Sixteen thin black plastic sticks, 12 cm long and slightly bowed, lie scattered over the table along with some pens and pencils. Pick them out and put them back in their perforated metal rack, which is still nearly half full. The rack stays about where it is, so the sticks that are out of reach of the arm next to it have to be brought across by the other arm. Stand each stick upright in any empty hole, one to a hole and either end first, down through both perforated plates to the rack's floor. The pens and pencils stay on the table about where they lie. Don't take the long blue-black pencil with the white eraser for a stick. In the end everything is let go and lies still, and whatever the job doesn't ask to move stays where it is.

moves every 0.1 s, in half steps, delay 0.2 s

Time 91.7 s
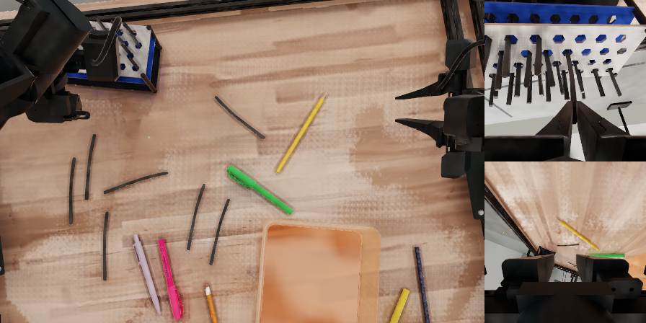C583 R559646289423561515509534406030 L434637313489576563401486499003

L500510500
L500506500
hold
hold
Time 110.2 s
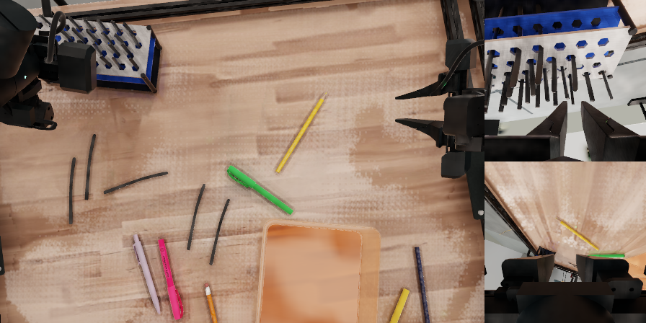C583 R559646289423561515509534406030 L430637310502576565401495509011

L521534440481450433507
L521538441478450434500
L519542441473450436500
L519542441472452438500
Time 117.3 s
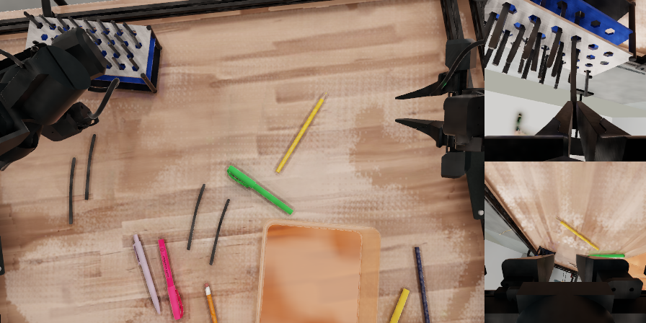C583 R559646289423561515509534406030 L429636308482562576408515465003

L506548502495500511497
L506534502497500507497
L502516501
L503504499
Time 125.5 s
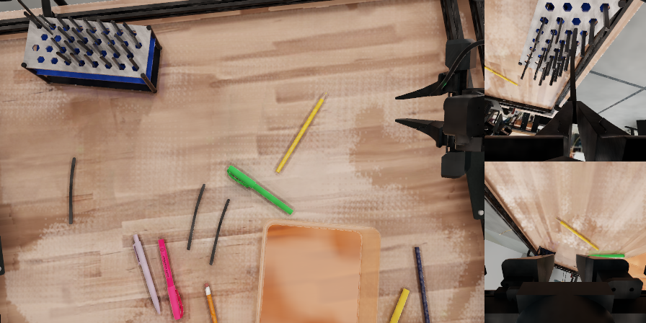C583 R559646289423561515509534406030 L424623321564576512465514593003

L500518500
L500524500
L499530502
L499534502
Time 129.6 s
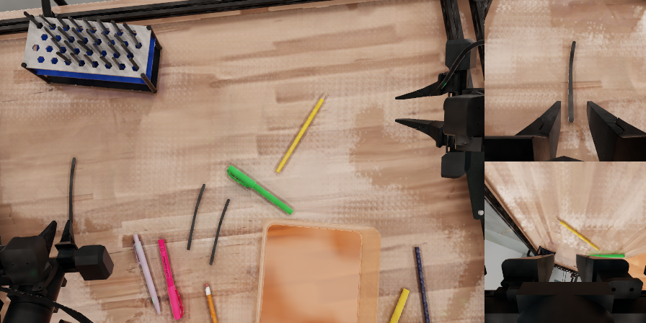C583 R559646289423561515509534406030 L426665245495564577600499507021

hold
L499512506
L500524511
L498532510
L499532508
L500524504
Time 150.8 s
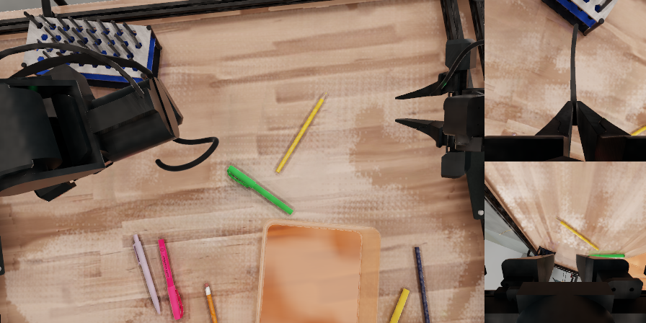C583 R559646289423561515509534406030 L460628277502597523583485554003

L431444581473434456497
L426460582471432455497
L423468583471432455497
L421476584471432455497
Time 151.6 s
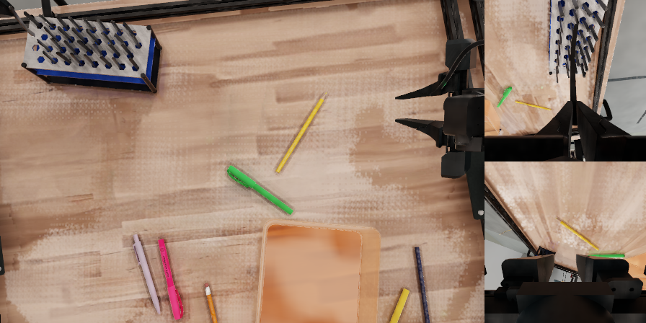C583 R559646289423561515509534406030 L430611311550586510493493599003

L459540539477470466497
L481554520488484482497
L492552508496494494497
L502536501
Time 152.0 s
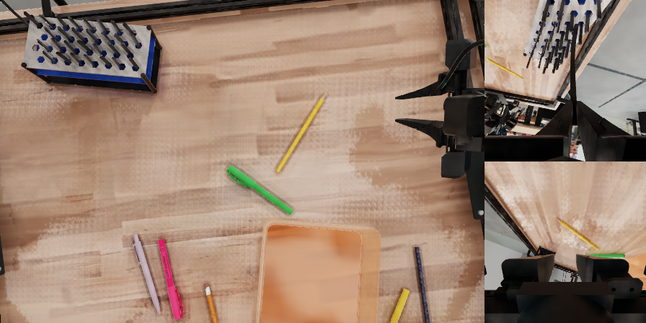C583 R559646289423561515509534406030 L419616321567573514466514593003

L497522501
L500508500
hold
hold
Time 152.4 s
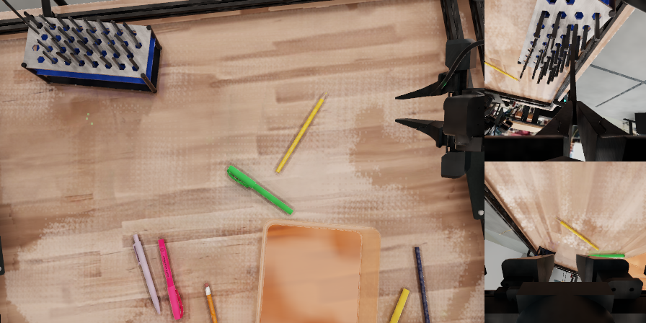C583 R559646289423561515509534406030 L419623321568572514465515593003

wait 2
L499506502
L499514502
L500518500
L502518501
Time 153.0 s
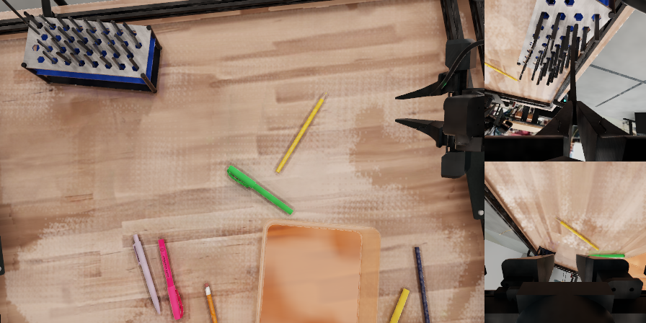C583 R559646289423561515509534406030 L419623321568572514465515593003

L500524500
L499530502
L499536502
L499536502
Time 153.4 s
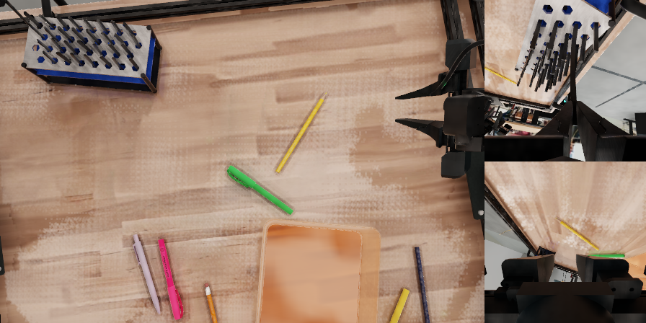C583 R559646289423561515509534406030 L419628321568572514465515593003

L499532502
L502532501503500499497
L503544497508500501497
L503558493511500505497
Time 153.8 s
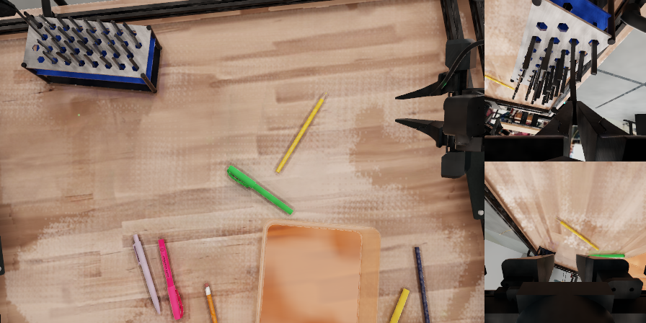C583 R559646289423561515509534406030 L419634321568572514465514593003

L502548494511500505497
L501532498507500503497
L500514500
L500506500
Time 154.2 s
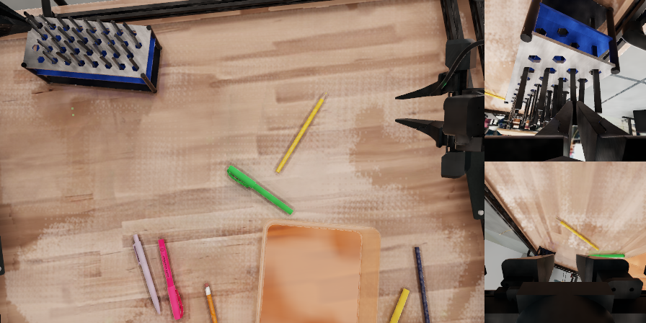C583 R559646289423561515509534406030 L419644320567572519466507594003

hold
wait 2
L500500500500500500514
L500498500500498500508
L498486499500500500505
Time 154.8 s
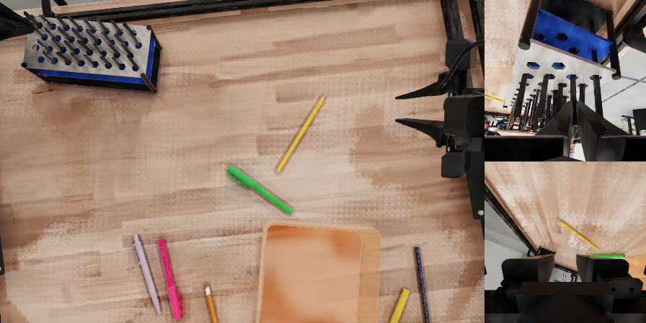C583 R559646289423561515509534406030 L420645320567572519466507594004

L496476498
L481446498505496498500
L467428497510492496500
L454430496512490492529
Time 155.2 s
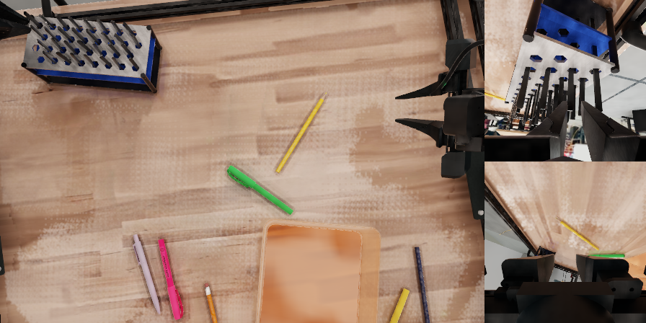C583 R559646289423561515509534406030 L419641320566572520465507593011

L454446491510490491529
L465464491509492495518
L478476495505496498500
L492490499
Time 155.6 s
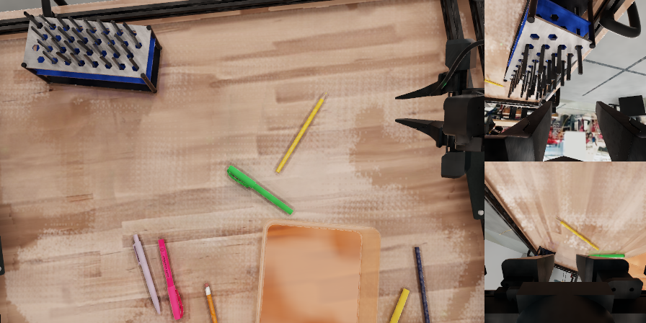C583 R559646289423561515509534406030 L410629319568567529458502591038

L498494499
hold
hold
hold
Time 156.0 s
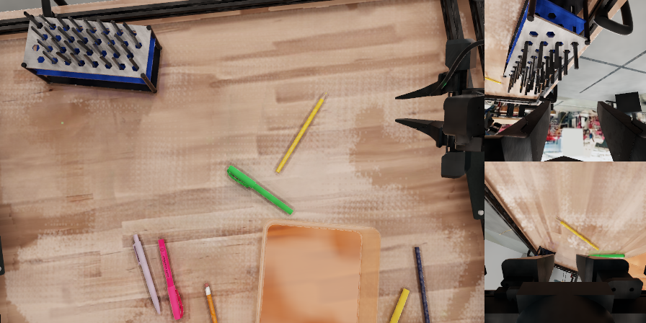C583 R559646289423561515509534406030 L408627319568566531458501591039

hold
hold
hold
hold
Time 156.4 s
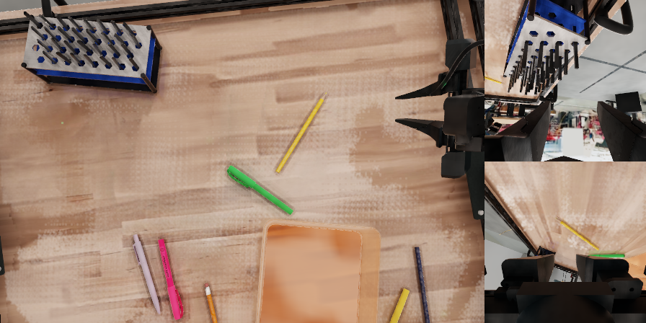C583 R559646289423561515509534406030 L408627319568566531458501591039

hold
hold
hold
hold
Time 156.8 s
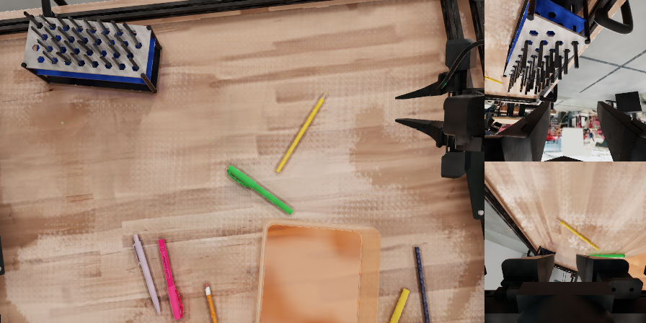C583 R559646289423561515509534406030 L408627319568566531458501591039

hold
hold
hold
hold
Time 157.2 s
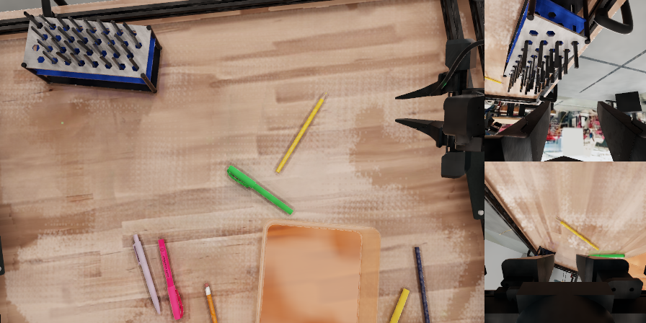C583 R559646289423561515509534406030 L408627319568566531458501591039

done
